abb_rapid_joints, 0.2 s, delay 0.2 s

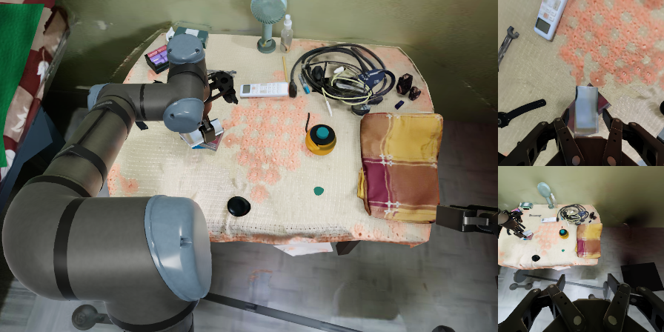R joints -72 -54 -112 -78 82 15, 374 -304 405, 46 1 -89, 2 -100 0, 88. L joints -84 -125 -84 -61 90 63, 696 188 55, 0 0 -100, -84 -54 0, 72. Camera 149 11 948, 45 4 -89, 9 -100 0
T_ROB_R: MoveAbsJ [-71.7,-54.1,-112.3,-77.7,82.2,15.3], vmax, fine, tool0;
T_ROB_R: g_MoveTo 87.6;
T_ROB_L: MoveAbsJ [-84.4,-124.6,-84.3,-61.0,89.9,63.0], vmax, fine, tool0;
T_ROB_L: g_MoveTo 71.7;

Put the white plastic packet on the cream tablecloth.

T_ROB_L: g_MoveTo 31.4;
